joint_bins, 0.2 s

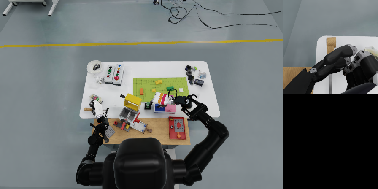R joints 75 -44 0 77 -102 -6 34, 428 -122 193, -31 37 -88, 34 90 26, 36, tips -71 109 181, -80 173 201, -69 120 145, -87 120 134, -108 124 126. L joints -7 8 -76 -93 -125 -38 -13, 444 372 84, 8 68 -73, 100 -3 8, 15, tips -1 145 169, 5 186 182, 17 143 132, 32 153 122, 53 161 116. Camera 17 -17 1193, 45 -1 -89, -1 -100 0

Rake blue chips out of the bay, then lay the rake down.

122 125 135 135 166 147 129 115 128 128 128 128 128 128 128 128 128 128 128 128 128 128 128 145 135 147 122 157 130 155 2 128 128 128 128 128 128 128 128 128 128 128 128 128 128 128
